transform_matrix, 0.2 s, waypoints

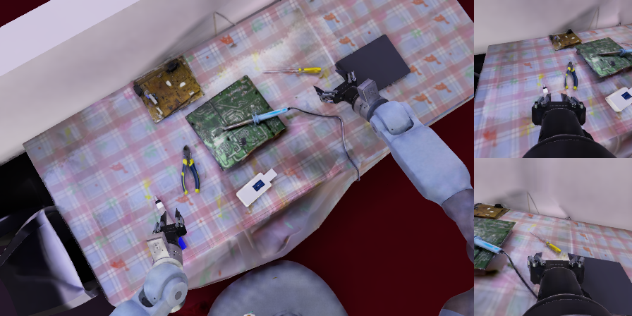R 661 -591 69, 73 0 -68, 10 -99 11, 85. L 547 51 67, 53 -17 -83, -28 -96 1, 34. Camera 481 -135 1089, 10 -7 -99, -52 -86 1
right matrix: 0.672 0.097 0.734 0.661 0.146 -0.989 -0.004 -0.591 0.726 0.110 -0.679 0.069; gripper: 0.085
left matrix: 0.802 -0.281 0.526 0.547 -0.228 -0.959 -0.166 0.051 0.552 0.013 -0.834 0.067; gripper: 0.034

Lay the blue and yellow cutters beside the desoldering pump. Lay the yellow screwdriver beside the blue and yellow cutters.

right matrix: 0.671 0.097 0.735 0.661 0.146 -0.989 -0.003 -0.591 0.727 0.109 -0.678 0.069
left matrix: 0.746 -0.419 0.517 0.562 -0.339 -0.908 -0.246 0.040 0.572 0.009 -0.820 0.072
